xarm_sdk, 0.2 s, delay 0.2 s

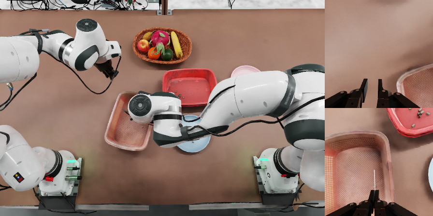R 194 106 131, 19 4 -98, -28 -95 -9, 4. L 418 286 153, 0 1 -100, -49 -87 -1, 22. Camera -89 23 1049, 35 0 -94, -1 -100 0
right.set_servo_cartesian([193.8, 105.9, 131.5, -174.8, -9.7, -17.4])
right.set_gripper_position(40)
left.set_servo_cartesian([418.0, 285.9, 152.9, -179.4, 0.6, -29.4])
left.set_gripper_position(212)

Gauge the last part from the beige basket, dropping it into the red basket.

right.set_servo_cartesian([196.2, 153.7, 95.1, -180.1, 0.0, -29.7])
right.set_gripper_position(0)
left.set_servo_cartesian([406.8, 290.3, 156.0, -179.9, 0.0, -29.5])
left.set_gripper_position(207)
